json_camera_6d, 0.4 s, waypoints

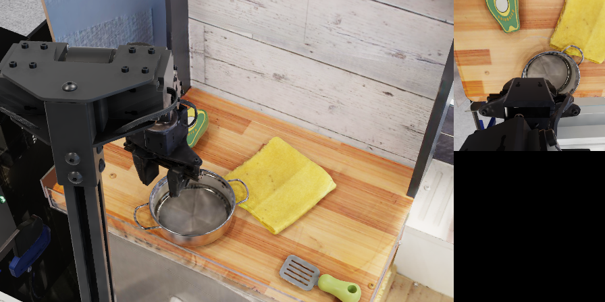R -73 32 814, -1 68 73, 87 37 -33, 29. Camera 684, 0 -66 -75
{"arm": {"position": [-0.073, 0.032, 0.814], "rotation": [0.492, -0.633, 0.598, 0.870, 0.365, -0.330], "gripper": 0.029}}

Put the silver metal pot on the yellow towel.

{"arm": {"position": [-0.078, 0.032, 0.819], "rotation": [0.506, -0.631, 0.587, 0.862, 0.375, -0.340], "gripper": 0.028}}
